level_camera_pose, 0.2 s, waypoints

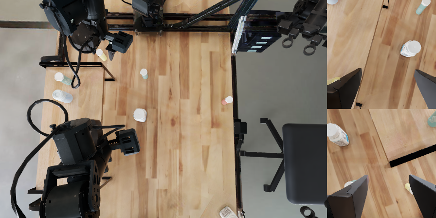R -187 521 241, -14 91 -38, -94 0 35, 54. L -159 506 -15, -9 92 38, 97 0 23, 70. Camera 730, 0 99 13, 100 0 0
R453630310486591462406500535054 L460626246491592538597500523070

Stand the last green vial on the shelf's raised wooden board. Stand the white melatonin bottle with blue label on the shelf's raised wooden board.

R468640314492591460402500520054 L472635253495592539599500512070
